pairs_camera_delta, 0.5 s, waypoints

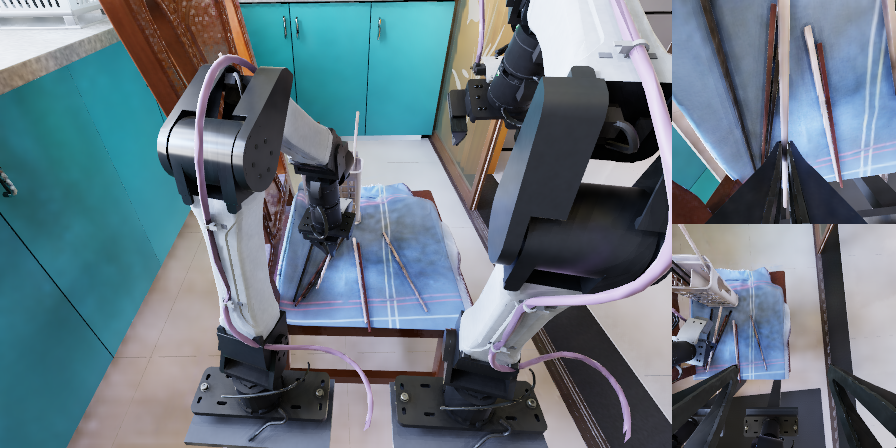R 236 -135 535, 7 39 92, 100 0 -8, 90. L -12 57 727, 7 72 69, 96 13 -24, 5. Camera 556, -4 -79 -62

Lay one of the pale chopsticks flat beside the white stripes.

R: position x=+0 y=+0 z=+0 | L: position x=+72 y=+12 z=-21 rotation rx=-0.3 ry=-6.2 rz=-5.1 grip=-5
